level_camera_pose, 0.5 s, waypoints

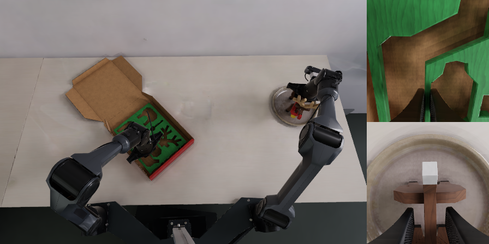R 506 885 466, 8 98 19, 91 0 -43, 32. L -141 919 234, 2 100 -3, 74 0 67, 6. Camera 956, 0 93 37, 100 0 0
R627721367508598519591500457032 L465730309502600497574500567006

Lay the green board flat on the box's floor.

R627723367508598519590500457032 L466735309504600498574499567000
